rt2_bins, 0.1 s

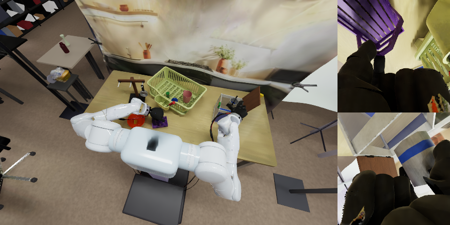R 484 -407 260, 86 37 -34, -39 92 1, 53, tips -2 -102 212, 1 -180 197, -4 -126 111, 10 -126 101, 20 -115 89. L 321 94 106, -24 -10 -97, 37 -93 0, 7, tips 19 147 190, 21 157 180, -1 135 104, 16 126 89, 28 121 85. Camera -138 -92 1042, 50 12 -86, 24 -97 0

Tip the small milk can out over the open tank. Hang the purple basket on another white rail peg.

0 132 128 129 128 128 128 233 128 128 128 128 128 128 128 128 128 128 128 128 128 128 128 128 128 128 128 128 128 255 128 128 128 128 128 128 128 128 128 128 128 128 128 128 128
